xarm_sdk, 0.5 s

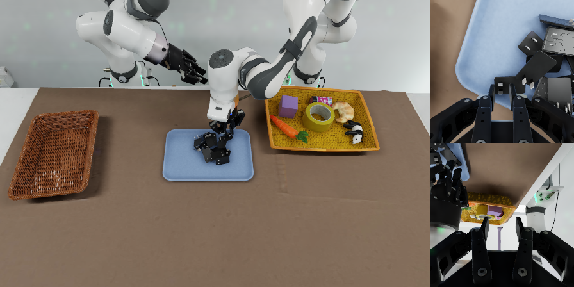R 263 -58 200, -8 76 -65, -99 -11 0, 44. L 381 35 32, -2 11 -99, 41 -91 -11, 25. Camera 1033 -45 868, -58 3 -81, 2 100 2
right.set_servo_cartesian([262.8, -57.6, 199.5, -179.9, 49.8, -83.7])
right.set_gripper_position(429)
left.set_servo_cartesian([381.1, 35.4, 31.7, -173.6, -1.7, 24.1])
left.set_gripper_position(238)

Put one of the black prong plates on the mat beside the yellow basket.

right.set_servo_cartesian([262.7, -57.6, 199.4, -179.9, 49.8, -83.7])
right.set_gripper_position(430)
left.set_servo_cartesian([380.4, 36.5, 28.1, -174.4, -2.4, 25.1])
left.set_gripper_position(232)
